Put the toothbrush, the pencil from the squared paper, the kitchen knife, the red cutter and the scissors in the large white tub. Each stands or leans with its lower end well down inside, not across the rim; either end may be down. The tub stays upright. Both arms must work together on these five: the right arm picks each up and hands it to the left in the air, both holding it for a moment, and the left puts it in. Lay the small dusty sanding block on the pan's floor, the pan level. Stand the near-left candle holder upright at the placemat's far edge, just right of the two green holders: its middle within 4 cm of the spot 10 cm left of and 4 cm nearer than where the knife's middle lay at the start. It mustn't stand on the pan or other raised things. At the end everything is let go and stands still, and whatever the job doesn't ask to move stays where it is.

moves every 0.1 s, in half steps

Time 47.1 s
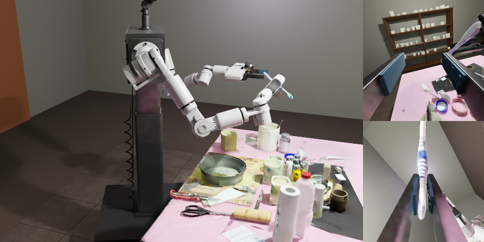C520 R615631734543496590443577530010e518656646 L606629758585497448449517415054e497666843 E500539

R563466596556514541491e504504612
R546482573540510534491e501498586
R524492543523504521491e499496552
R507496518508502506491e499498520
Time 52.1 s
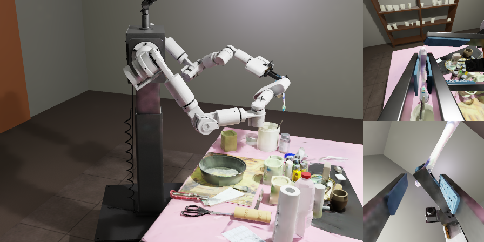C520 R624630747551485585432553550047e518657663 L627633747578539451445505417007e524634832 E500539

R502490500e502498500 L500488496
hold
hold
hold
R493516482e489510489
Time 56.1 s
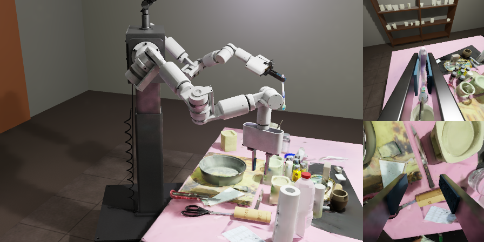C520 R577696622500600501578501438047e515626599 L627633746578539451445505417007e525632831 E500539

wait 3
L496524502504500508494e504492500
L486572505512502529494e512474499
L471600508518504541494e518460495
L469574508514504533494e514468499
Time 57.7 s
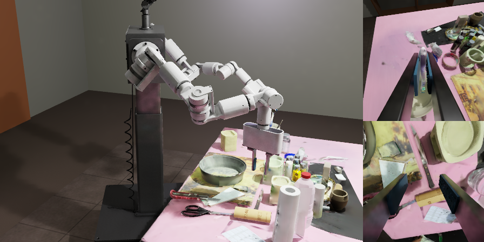C520 R577696622500600501578501438047e515626599 L619679751564562455443500418007e522640835 E500539

L480572503e479534509
L498510500
hold
hold
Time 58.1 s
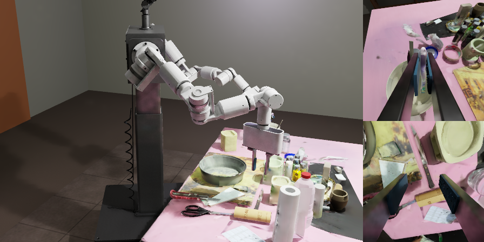C520 R577696622500600501578501438047e514626599 L617685751563563455442500418007e519644836 E500539

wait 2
R500508502502496500500e496502498
R502532504506488498500e492506498
R504560504510480499500e488512495
R502580500512474499500e486514497
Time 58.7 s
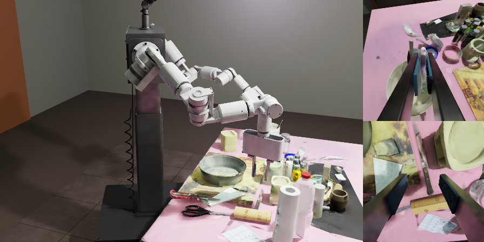C520 R578705622501600506586503448047e513627599 L617685751563563455442500418007e519644836 E500539

R500588494512474495500e482516495
R497590486510476493500e480516493
R497582480506480492500e484514495
R495564478502486494500e488510497
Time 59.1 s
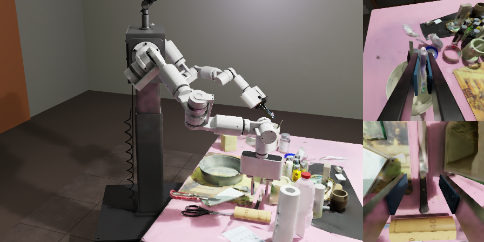C520 R578723619504599513594501465047e509630598 L617685751563563455442500418007e519644836 E500539

R497538484502492496500e492506500
R498514494e498502500
hold
hold
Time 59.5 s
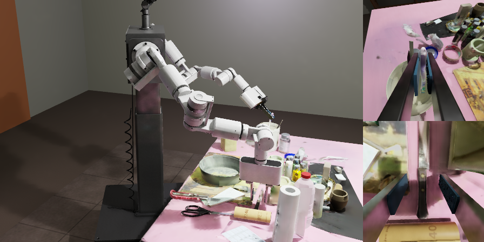C520 R577727618505599514594500467047e508631597 L617685751563563455442500418007e519644836 E500539

hold
hold
R500502500500500500480 L498502500
R500504500500500500480 L498504500
R500506500500500500490 L500506500
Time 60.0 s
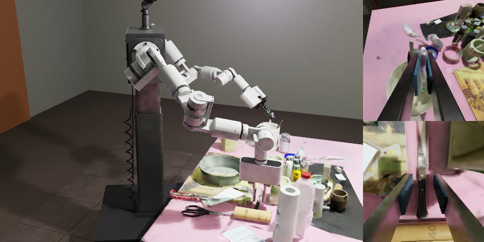C520 R577727617505599514594500467029e508631597 L617684751564562455442500418007e519644836 E500539

R502506500 L500506500
R502506500 L498506500
R500506502 L498508500
R500506502 L498508502
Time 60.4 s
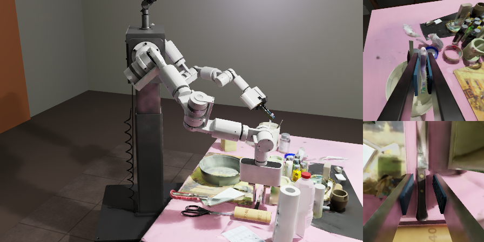C520 R577728617505599514594500467028e508632598 L617685751564562455442500419007e519644836 E500539

R502506500 L498506502
R502506500 L498506500
R500506502498500502500 L500506500
R500508502 L500506500
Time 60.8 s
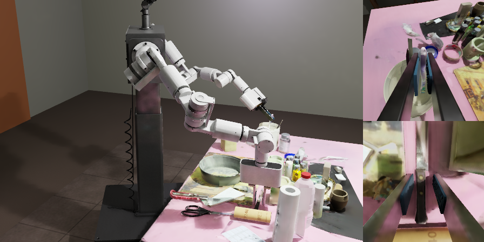C520 R578729618504599513594500467028e509632599 L617686751564562454442500419007e518645836 E500539

R502506502 L498506500
R500504500 L498506500
hold
hold
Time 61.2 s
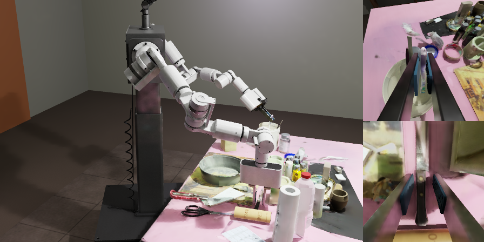C520 R578730618504599513594500467028e509633599 L617687751564562455442500419007e518645836 E500539

hold
hold
R500500500500500500472 L500500502498500500531
R500500500500500500472 L500498500498500500531
R500500500500500500483 L500500500500500500521
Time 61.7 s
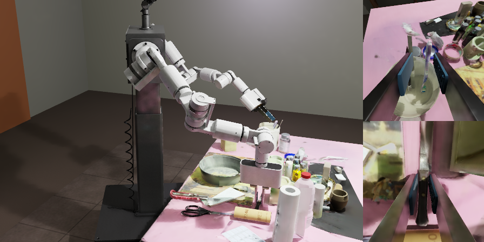C520 R578730618504599513594500467016e510633599 L617688751564562454442500419033e518645836 E500539

R500500500500500500485 L500500500500500500508
R500500500500500500485
R502500500500500500485
hold
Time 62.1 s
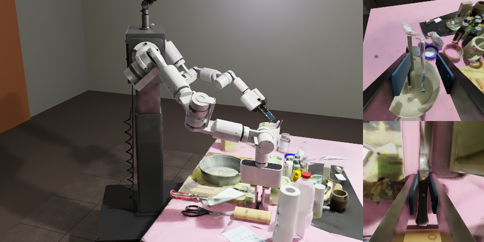C520 R578730618504599513594500467016e510633599 L617688751564562454442500419037e518645836 E500539

hold
hold
R502470506 L489470509500500500517
R503442512 L477442517500500500517
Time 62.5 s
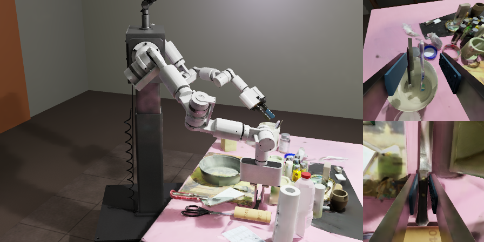C520 R578726619504599513594501467016e510631599 L615683752564562454442499419050e518646838 E500539

R507434512 L475436517498498494508
R505434512 L479436515499498488500
R505434514502502498490 L483438509497500482500
R507434516 L488436505495498476500
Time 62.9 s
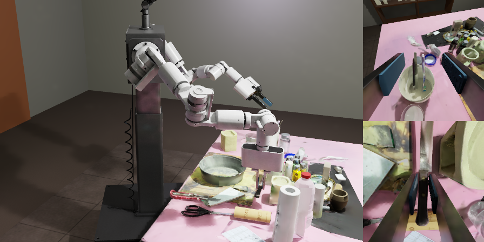C520 R579712622505599513594500466016e510626596 L611668754571553453443504418054e516650842 E500539

R507434518506508498490 L488436505496498472500
R509434523510512495490 L488436505496498470500
R511434525516516493490 L488436505496498470500e458540492
R512434529520522493490 L488436503496498470500e457540487
